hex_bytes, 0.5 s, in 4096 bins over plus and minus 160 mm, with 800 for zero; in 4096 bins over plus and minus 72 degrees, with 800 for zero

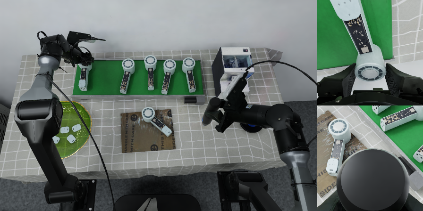R 183 622 246, -57 72 40, 58 1 81, 37. L -314 751 516, 7 93 36, -98 -1 20, 51. Camera 857, 1 92 38, 100 -1 0

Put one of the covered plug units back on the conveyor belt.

8008008007FE7FC7FEFFF84F7E589D8097F77FF973
